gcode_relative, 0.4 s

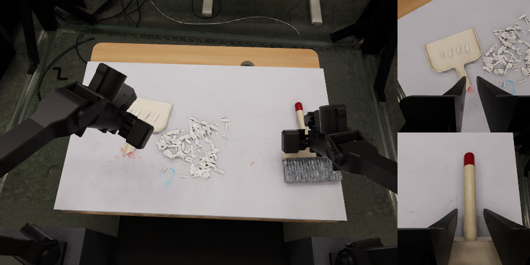R 349 -310 26, 55 3 -83, 8 -100 1, 40. L 321 190 132, 34 -20 -92, -50 -87 0, 16. Camera -1 -1 814, 40 1 -91, 4 -100 0

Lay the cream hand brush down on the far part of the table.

T1 G91 G1 X0.7 Y0.3 Z-2.8 A-0.2 B0.3 C0.0 S0.0
T2 G91 G1 X0.0 Y0.0 Z0.0 A0.0 B0.0 C0.0 S18.5
